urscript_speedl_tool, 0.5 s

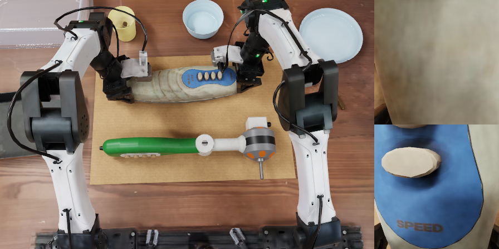R 133 891 425, -24 95 -22, -8 20 98, 80. L -167 893 389, 34 93 -15, 8 -18 -98, 65. Camera 917, -1 95 31, 100 1 0

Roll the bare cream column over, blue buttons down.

speedl(in_tool([0.004, -0.004, -0.051, -0.37, -0.01, -0.08]), a=5) # right
rq_move(151) # right
speedl(in_tool([0.007, 0.000, -0.044, 0.35, 0.01, 0.14]), a=5) # left
rq_move(191) # left
